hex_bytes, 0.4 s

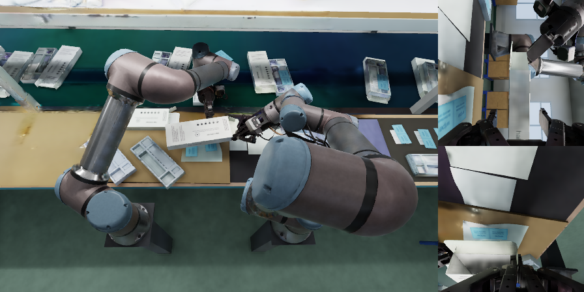R 82 801 485, -69 71 -13, 19 0 -98, 3. L -15 808 578, 18 0 -98, 0 -100 0, 64. Camera 930, 2 87 49, 100 -2 0

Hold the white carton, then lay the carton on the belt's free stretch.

8038017FD800800800FFD7FC807844800800800463
